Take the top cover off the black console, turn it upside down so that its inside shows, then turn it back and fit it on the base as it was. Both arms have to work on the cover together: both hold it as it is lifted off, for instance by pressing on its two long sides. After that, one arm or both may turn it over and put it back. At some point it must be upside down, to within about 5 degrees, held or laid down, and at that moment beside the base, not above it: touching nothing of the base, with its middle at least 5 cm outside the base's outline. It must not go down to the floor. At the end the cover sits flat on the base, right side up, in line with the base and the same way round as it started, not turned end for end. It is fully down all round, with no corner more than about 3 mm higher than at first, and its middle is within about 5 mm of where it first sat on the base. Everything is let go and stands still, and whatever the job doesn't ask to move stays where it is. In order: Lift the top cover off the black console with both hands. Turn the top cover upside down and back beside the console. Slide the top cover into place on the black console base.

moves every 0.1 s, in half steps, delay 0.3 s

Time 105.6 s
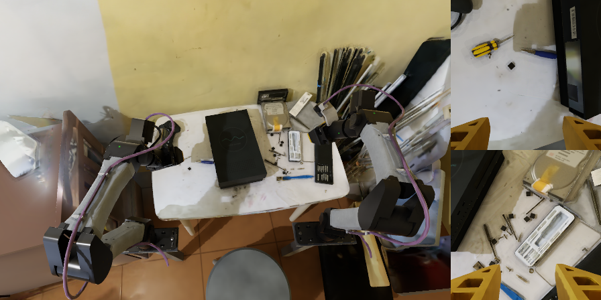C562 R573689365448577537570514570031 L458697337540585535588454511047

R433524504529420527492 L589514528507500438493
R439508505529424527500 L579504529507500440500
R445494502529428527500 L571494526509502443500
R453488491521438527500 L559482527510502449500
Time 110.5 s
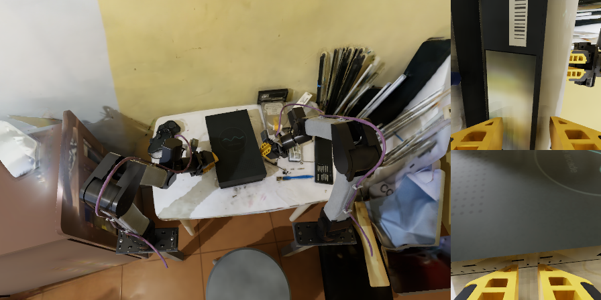C562 R533718358419557485485504599010 L490715347584541535538409516031

R489492505505498507500 L505476525512498499500
R491496505505498507500 L504474521512498499500
R489496505505498507500 L502476520512496499490
R489496505505498507500 L500480520512496499490
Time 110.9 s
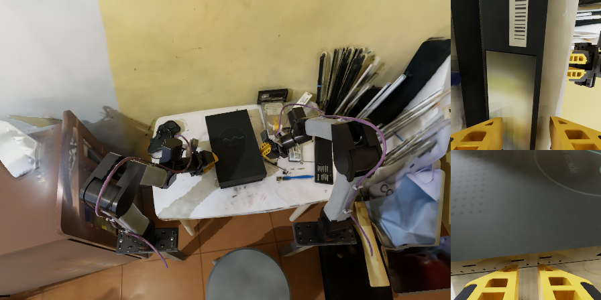C562 R533718358419557486485504599010 L490715347584541535538409516031

R489496505505498507500 L500476520512498499486
R490496503505498507500 L500472520514498498487
R490494503503498506500 L498474520512498497484
R490494501503498508500 L498478518513496495488
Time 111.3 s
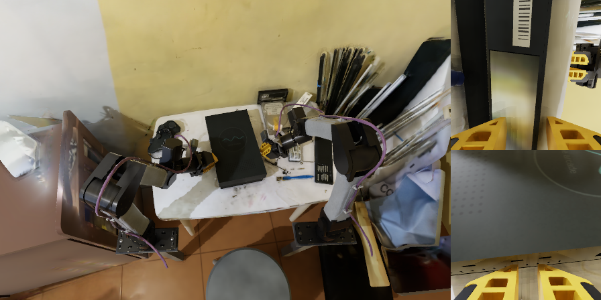C562 R533718358419557486485503599010 L490715347584542535538409516023

R492494499501498508500 L498482518512496497485
R492492497501498508500 L498486516510496499489
R494492495501496508500 L496484514510496501495
R498494496499496508500 L494482513508494501495
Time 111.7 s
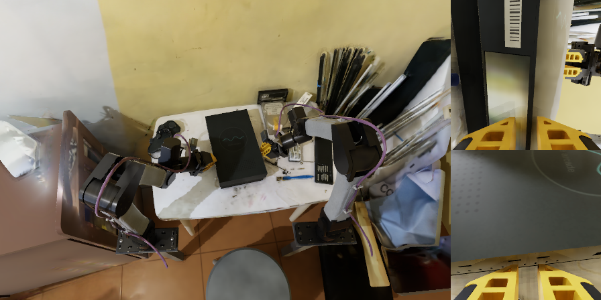C562 R534718359420558488486502599010 L489713347586538535535408514005

R500492496501496508500 L495470511508496499495
R500492498501498508500 L496460514508494497495
R502492498499498508500 L498452514508494497495
R504494498499498508500 L500444516511494495495
R504494498499498508500 L508440517509496489514
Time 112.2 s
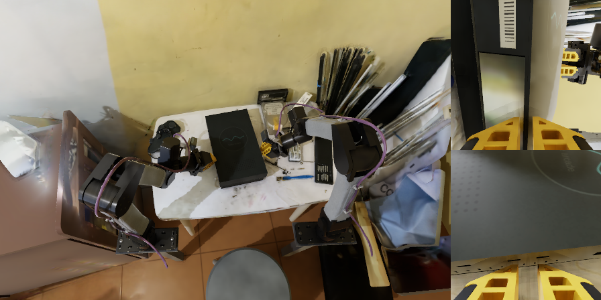C562 R533718359419558488486501599010 L489712347586538535536408514005

R504494498499498506500 L512440517510496485500
R504496498497498506500 L522440521510496483505
R506496499 L530438524514498481494
R504496498 L535440524518500482500
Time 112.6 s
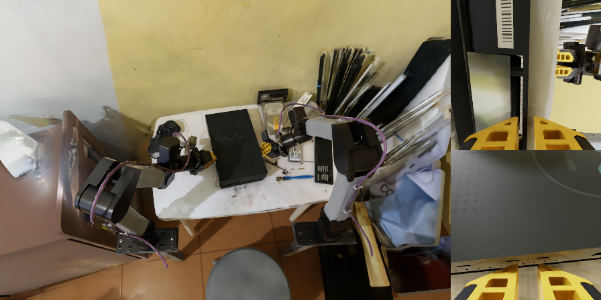C562 R533718359419557488485500599010 L490710348585537536534407515018

L535448528518498484500
L525458529516498488500
L521462529515496490500
L519464530515494490500
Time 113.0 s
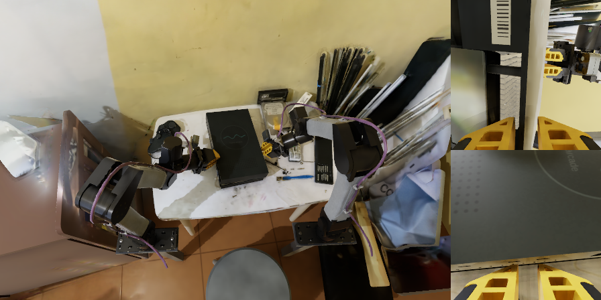C562 R534717359418556487484499599010 L494706348588532536529405514013

R498504500 L517466528515494490500
R496504500 L513470528516494488500
R496504500 L509472527517496490487
R494504499 L507478527517496492487
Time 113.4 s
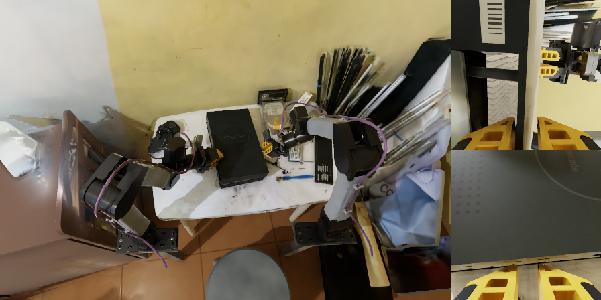C562 R534717359418555487484500599010 L497707348589530536526405514012

R492502499 L507482523511494493494
R490500499 L502504520500492500500
R488500497 L502502518500492500500
R488500497 L500502518498492500500
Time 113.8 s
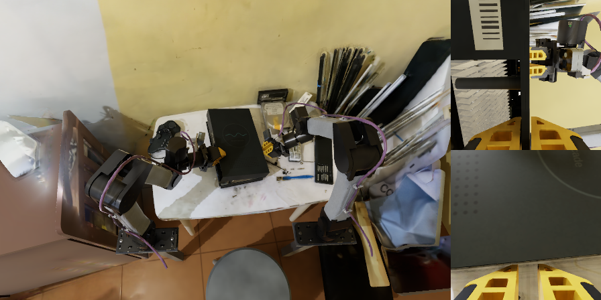C562 R535717360418555487485501599010 L499703349591522536522403506003

R488500497 L500502518498492500498
R486500496 L500502518500492502498
R486500496 L500502518500492502498
R486500496 L500502518498492502498
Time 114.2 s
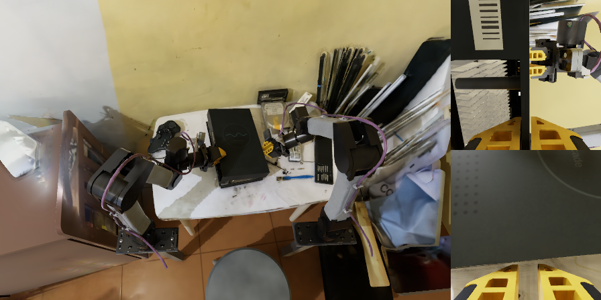C562 R535717360418556487485501599010 L499704350591522536521402506002

R486500496 L500502518498492502498
R486500496 L500502518498492502498
R486492496 L502494516500492502498
R486484496 L506486517500492502498
R486466496 L506470517502492502498
R486450496 L508454515504492502498
R484428496 L508434515506492503498
R485410494 L508418515510492501498
R483396494506498505500 L508404515512494501498
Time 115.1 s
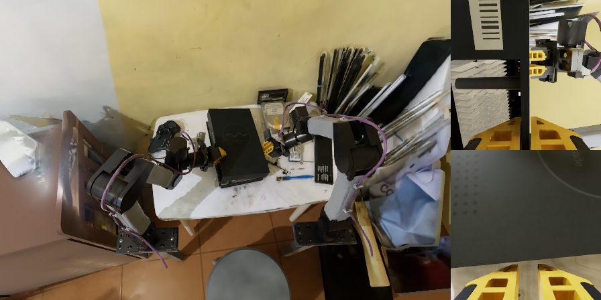C562 R535717360418556486485502599010 L499703350590523536522403507002

R483390490506498505500 L508400515512496501498
R483396486 L509406511510498501498
R482402482 L509412509510498501498
R482416478497498506500 L509426507510500501498
